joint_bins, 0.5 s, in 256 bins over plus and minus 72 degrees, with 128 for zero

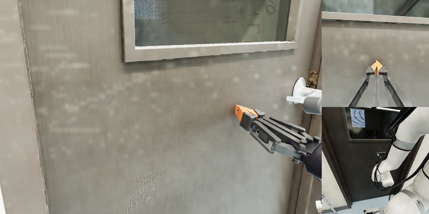R joints 21 8 -7 20 89 -5, 489 82 447, 97 3 22, 2 -100 1, 4. Camera 105 586 634, 79 -55 -27, -57 -82 0

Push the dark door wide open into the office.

122 123 123 120 126 131 10
